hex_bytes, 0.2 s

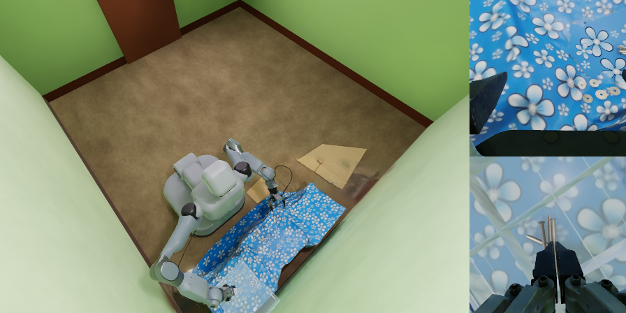R -17 1783 -52, 34 94 7, 20 0 -98, 3. L 337 1752 486, 31 59 -75, -91 -4 -41, 101. Camera 1860, 0 88 48, 100 0 0

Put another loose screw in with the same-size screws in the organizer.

8037FF806800800800D2D800800800800800800000
